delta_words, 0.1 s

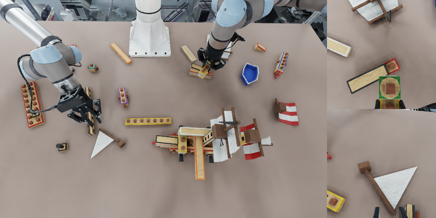R -270 631 221, 31 83 -47, -90 9 -43, 34. L 244 578 500, 7 99 13, 79 2 -61, 31. Camera 704, 4 91 42, 100 -5 0

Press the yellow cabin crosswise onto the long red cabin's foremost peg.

R right 58 down 5 near 28 tipnear 8 ccw 18 tipright 5 open 1 L right 51 down 13 away 36 tipaway 2 ccw 24 tipright 3 close 31
